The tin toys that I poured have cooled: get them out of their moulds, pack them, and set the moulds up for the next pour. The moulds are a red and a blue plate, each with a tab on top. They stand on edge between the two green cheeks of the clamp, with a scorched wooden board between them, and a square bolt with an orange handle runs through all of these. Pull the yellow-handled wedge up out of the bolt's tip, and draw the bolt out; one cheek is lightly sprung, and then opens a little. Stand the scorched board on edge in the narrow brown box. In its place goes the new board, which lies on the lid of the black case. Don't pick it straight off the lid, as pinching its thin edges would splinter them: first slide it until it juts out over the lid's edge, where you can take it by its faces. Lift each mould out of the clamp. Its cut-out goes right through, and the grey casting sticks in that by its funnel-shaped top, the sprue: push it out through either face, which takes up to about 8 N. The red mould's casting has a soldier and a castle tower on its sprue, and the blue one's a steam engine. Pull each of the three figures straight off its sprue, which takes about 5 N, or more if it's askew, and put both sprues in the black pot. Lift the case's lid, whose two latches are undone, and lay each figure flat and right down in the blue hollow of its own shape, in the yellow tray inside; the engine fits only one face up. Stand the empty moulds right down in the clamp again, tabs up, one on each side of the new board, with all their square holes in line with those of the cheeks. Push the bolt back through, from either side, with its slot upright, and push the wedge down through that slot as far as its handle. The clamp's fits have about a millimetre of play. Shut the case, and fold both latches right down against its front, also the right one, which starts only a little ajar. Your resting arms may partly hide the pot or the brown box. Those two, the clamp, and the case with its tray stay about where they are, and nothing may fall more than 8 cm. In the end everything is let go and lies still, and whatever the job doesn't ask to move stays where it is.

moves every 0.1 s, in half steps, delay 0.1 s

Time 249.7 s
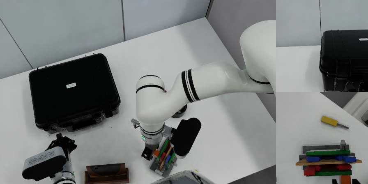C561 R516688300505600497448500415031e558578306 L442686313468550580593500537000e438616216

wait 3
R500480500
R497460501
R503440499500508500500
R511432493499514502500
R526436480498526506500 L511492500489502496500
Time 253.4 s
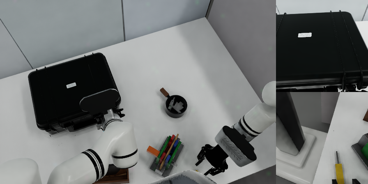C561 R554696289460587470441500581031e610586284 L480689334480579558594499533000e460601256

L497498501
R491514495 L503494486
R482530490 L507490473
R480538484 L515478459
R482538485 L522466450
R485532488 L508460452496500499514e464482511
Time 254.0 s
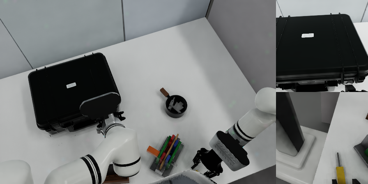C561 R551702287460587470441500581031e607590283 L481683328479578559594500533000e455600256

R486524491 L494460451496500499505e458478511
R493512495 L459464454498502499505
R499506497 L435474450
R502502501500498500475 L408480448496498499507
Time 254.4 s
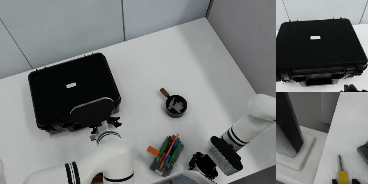C561 R549705285460587470441500581031e604593283 L473674320479578559595500533005e442596255

R502502501500498500475 L405480450497498497506
R500500500500500500484 L401480450498498499508
R500500500500500500491 L403480449498500499505e408484425
R502500501500500500491 L417484452497500497507e420486421
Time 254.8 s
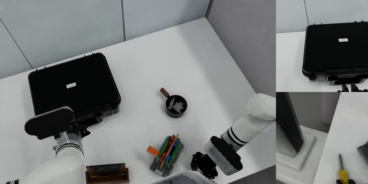C561 R549705285460586470441500580015e604593283 L452669311479578559595501532014e424591246

R504502501500500500491 L422486456497498497505
L449490469
L466494477
L492500487
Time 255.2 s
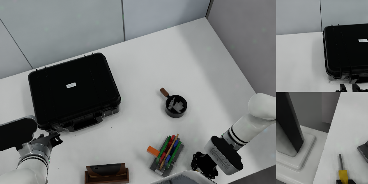C561 R549706286460586470441500580015e604593283 L439665305479578559594501533019e413587235

L501504492e496506486
L512506496e501510492
L513506494
L510506495
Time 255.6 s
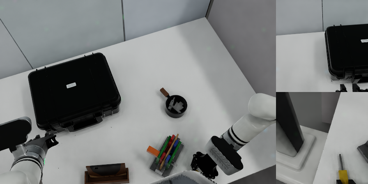C561 R549706286460586470441500580015e604593283 L438665305478578558594501533019e411587233

L510506495
L508504494
L506502496
hold
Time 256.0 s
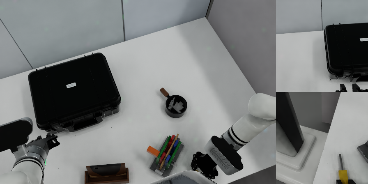C561 R549706286460586470441500580015e604593283 L439666304479579558594501533019e412587233

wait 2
R500480500
R500458500
R501446504513490507490
R500444506523480512490
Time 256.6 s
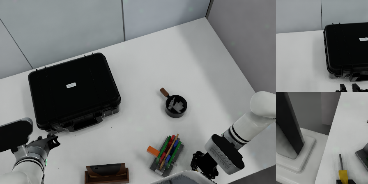C561 R548699285458586471439496579015e609589281 L439666304480579558594500533019e412587233

R496436505537468522490
R493430508549458528490
R496430505553458525490
R494430504556458522490
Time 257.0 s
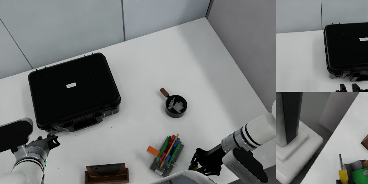C561 R545685286448584486423461551015e619580274 L439666304479579558594500533019e412587233

R492434504559458519490
R493440502559460514490e535456442
R491450501561462513490e527466442
R490456505562462511490
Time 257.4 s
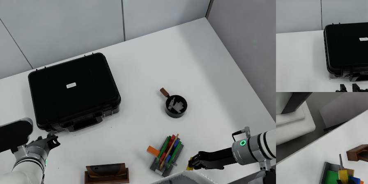C561 R542673287440580503420440507015e626573262 L439666304479579558594500533019e412587233

R489466502561466509490
R485470501563466507490
R484480497562470505490
R482488498562472505490
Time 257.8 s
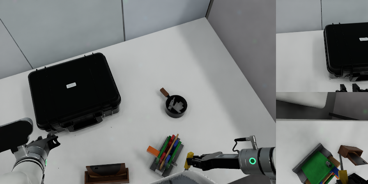C561 R539666289431569523432449447015e626576241 L439666304479579558594500533019e412587233

R480492497561474500490
R478494501562478499490
R480496502558482497490
R482496504550488496490
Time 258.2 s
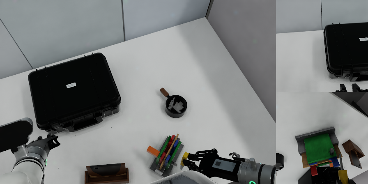C561 R536665289427558537445481419015e617584221 L439666304479579558594500533019e412587233

R476500507530494498490e452528462
R474504512515500501490
R484512509506500500490
R492520506
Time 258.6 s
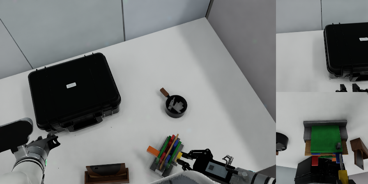C561 R532666291426551545448500415015e607591213 L439666304479579558594500533019e412587233

R495514502
R495502502
R496498501
hold
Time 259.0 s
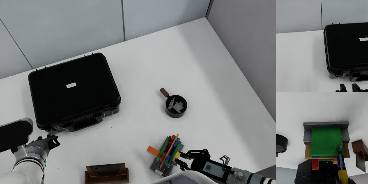C561 R532668291426551545448500415015e606592213 L439666304479579558594500533019e412587233

hold
R496502501
R496506501499498502490
R497508501
R499508502
R498508499
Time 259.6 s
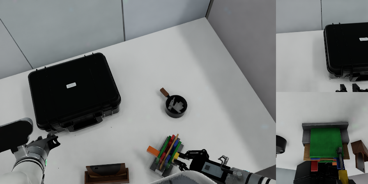C561 R531669291426550544449499414015e606594214 L439666304479579558594500533019e412587233

R500508500
R499504502
hold
hold
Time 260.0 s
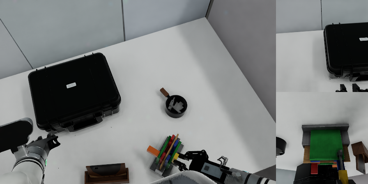C561 R531671291426550544449499414015e605594214 L439666304479579558594500533019e412587233

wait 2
R500510500
R501520498
R500524500
R500526500
